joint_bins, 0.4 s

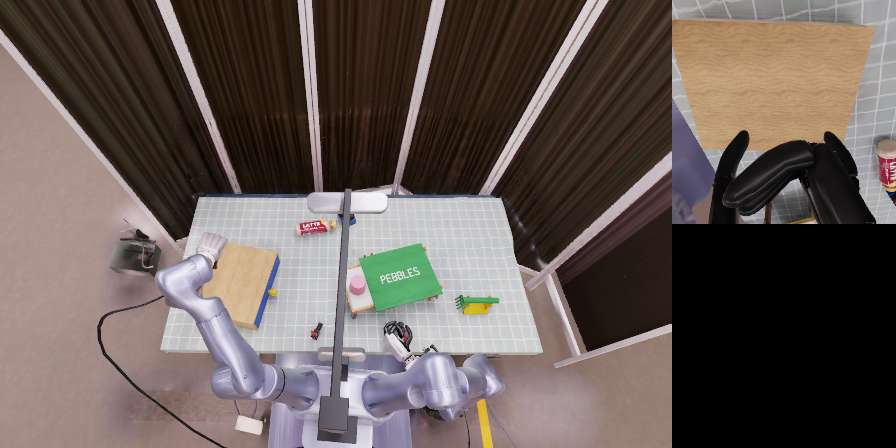R joints 10 -107 -20 -61 73 -89 73, 249 -213 50, 74 -30 -59, 33 94 -7, 34, tips -30 93 111, -50 120 135, -43 80 79, -55 82 65, -70 76 55. L joints -84 -48 57 -109 47 61 0, 411 432 230, -2 -18 -98, 99 -15 0, 70, tips 32 81 127, 50 136 140, 44 69 83, 55 73 67, 70 70 57. Camera -106 -2 1348, 51 3 -86, 4 -100 -1

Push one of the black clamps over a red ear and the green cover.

128 128 128 126 129 129 125 0 131 130 123 129 119 125 128 128 128 128 128 128 128 128 128 128 128 128 128 128 128 128 181 128 128 128 128 128 128 128 128 128 128 128 128 128 128 128
